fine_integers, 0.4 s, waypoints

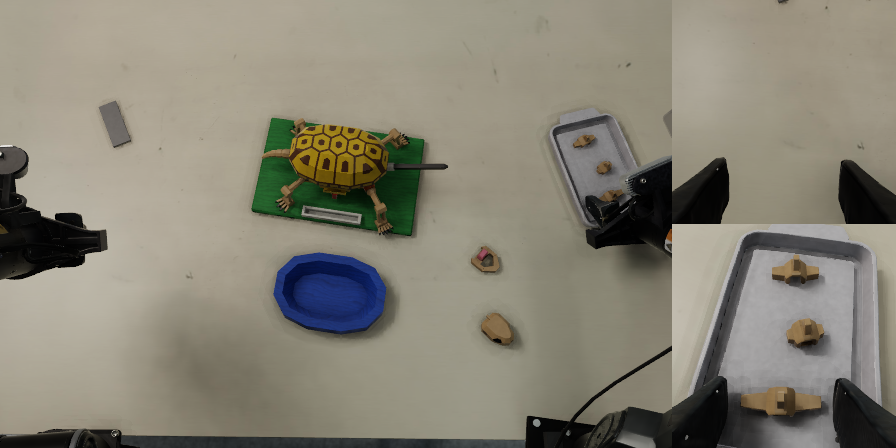R 338 -368 20, 66 27 -70, 37 -93 -1, 58. L 228 305 194, 40 1 -92, 4 -100 1, 59. Camera 7 -7 865, 33 1 -94, 0 -100 -1
33827,-36848,2007,-27135,-5172,-11334,5850,22836,30507,19391,30732,636,6354,5890

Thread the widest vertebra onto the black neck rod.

33912,-36895,1871,-27284,-5269,-11260,3368,22829,30506,19388,30734,636,6339,5986
